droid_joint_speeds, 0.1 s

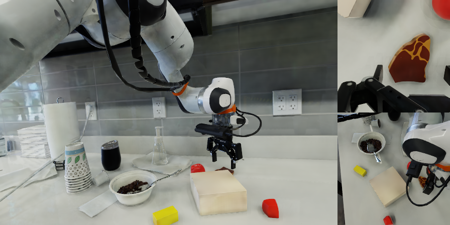R joints -10 44 -6 -90 7 134 8, 674 -182 33, 0 2 -100, 47 88 2, 83. Camera -17 -312 333, 88 46 -11, 46 -89 -7

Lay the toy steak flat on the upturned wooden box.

[0.00, 0.00, 0.00, 0.01, 0.01, 0.00, 0.00, 0.00]
